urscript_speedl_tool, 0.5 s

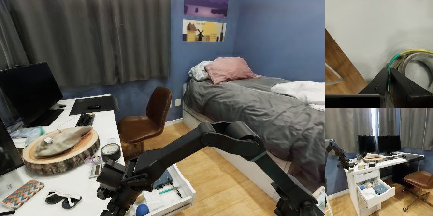R -168 507 317, -50 86 14, 31 3 95, 1. Camera 537, -1 39 92, 100 2 0

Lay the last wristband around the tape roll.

speedl(in_tool([-0.005, -0.002, -0.002, 0.00, 0.00, 0.00]), a=5)
rq_move(255)
